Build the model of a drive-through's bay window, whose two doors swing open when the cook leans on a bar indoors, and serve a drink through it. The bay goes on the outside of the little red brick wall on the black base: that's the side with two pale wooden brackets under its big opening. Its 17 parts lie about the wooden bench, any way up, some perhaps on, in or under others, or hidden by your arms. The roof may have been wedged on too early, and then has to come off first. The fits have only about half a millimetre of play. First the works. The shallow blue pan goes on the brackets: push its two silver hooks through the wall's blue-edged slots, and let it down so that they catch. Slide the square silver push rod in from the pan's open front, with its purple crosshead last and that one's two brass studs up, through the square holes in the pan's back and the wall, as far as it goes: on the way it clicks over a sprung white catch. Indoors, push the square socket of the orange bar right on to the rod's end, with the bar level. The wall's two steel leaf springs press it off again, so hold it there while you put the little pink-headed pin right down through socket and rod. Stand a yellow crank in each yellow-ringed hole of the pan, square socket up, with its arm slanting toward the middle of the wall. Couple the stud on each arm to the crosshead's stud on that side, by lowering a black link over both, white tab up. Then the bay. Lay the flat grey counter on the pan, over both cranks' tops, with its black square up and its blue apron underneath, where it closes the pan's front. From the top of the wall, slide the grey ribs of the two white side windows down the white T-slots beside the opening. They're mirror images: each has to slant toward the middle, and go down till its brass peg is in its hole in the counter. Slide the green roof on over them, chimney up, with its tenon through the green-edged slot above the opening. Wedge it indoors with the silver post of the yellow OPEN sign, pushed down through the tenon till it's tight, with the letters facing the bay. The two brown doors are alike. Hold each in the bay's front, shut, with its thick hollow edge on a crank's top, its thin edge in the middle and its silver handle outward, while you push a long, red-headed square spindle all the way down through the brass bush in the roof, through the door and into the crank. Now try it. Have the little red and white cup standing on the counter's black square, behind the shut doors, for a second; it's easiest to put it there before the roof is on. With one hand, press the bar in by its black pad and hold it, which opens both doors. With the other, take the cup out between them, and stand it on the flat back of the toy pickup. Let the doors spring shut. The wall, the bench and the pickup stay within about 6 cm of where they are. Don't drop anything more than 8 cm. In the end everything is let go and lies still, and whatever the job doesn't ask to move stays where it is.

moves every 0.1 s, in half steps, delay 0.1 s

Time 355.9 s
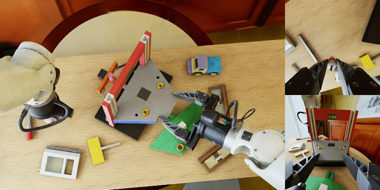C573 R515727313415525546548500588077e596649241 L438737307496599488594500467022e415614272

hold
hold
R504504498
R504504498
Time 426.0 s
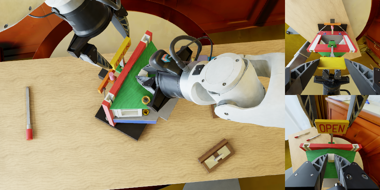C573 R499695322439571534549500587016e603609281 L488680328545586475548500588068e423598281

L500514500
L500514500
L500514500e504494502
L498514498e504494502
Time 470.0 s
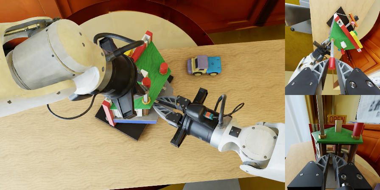C573 R505714313416526547549501587006e604634261 L501671309548586516469500595016e403590266

L498504500
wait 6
R500500500500500498514
R500500500500500498505
R502504500
R506512496
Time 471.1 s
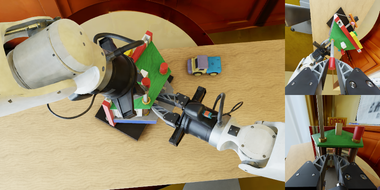C573 R504713313415525547549500587010e604634261 L501672309548586516469500595016e403590266

R506512496
R508512497
R506512496
R506512496 L498504498500496500490
R506512496 L496508498500492500490
R506512496 L496512498
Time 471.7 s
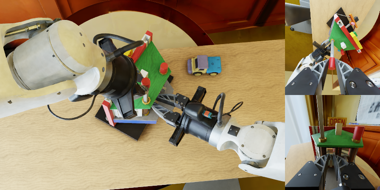C573 R504713313415525547549500587010e604634261 L501672309548586517466500594016e403590266

R506512496 L496520498
R500500500500500500500 L500500500
R500500500 L500500500500500500490
hold
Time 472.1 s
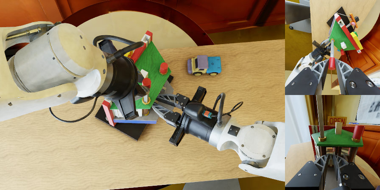C573 R504713313415525547549500587009e604634261 L501673309548586517466500594016e403591266

hold
hold
hold
L498506500
L498510498500498502490
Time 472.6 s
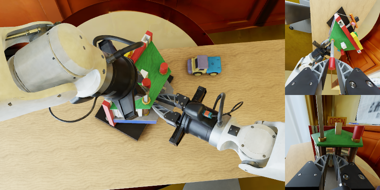C573 R505713313415525547549500587009e603634261 L501673309548586517466500594016e403591266

L498516498
L496522498
L500500500500500500490
L500500500
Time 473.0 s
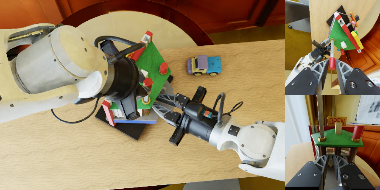C573 R505713314415525547549500587009e603634261 L502673310549585518465499594016e403591266

hold
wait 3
L496506500
L492508497
L492514497
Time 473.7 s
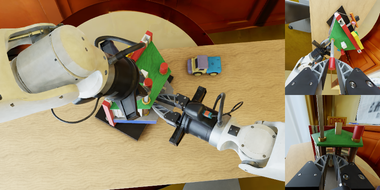C573 R505713313415525547549500587009e603634261 L502673309549586518465500594016e403591266

L494520498
L494528498
L492532497
L500500500500500500490
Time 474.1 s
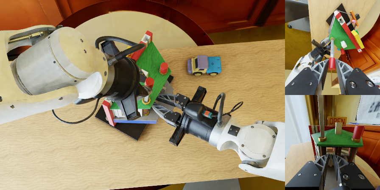C573 R505713313415525547549500587009e603634261 L503674310550584519466499594016e403592266

L500500500
hold
hold
hold
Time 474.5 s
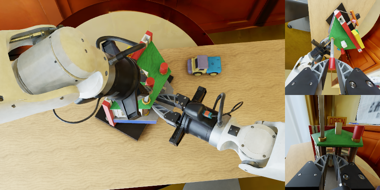C573 R505713313415525547549500587009e603634261 L503674310550585519466499594016e403592266

hold
L494504498
L490506495498498504490
L486508495
L484512495498498506490
L488518495
L492524497
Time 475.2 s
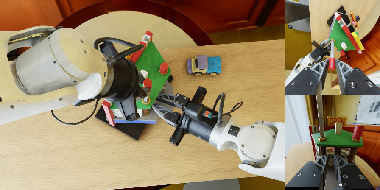C573 R505713313415525547549500587009e603634261 L502674309549585519465500594016e403592266

L492530497
L492530497
L492530497
L492532497
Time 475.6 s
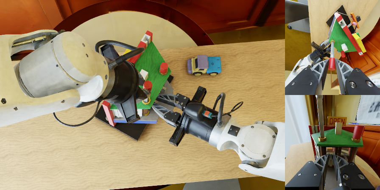C573 R505713313415525547549500587009e603634261 L502678309549585519465499594016e403593266

L492532497
L492530497
L492530497
L494530498
